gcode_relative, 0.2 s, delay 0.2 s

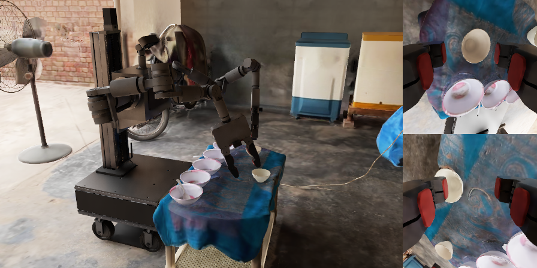R 597 -55 88, 32 20 -93, -79 -48 -38, 105. L 549 367 110, 12 -44 -89, 16 -88 46, 106. Camera 941 -1677 878, -32 88 -34, 94 34 0

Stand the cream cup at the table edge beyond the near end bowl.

T1 G91 G1 X-1.6 Y0.3 Z0.1 A0.0 B0.0 C0.0 S105.7
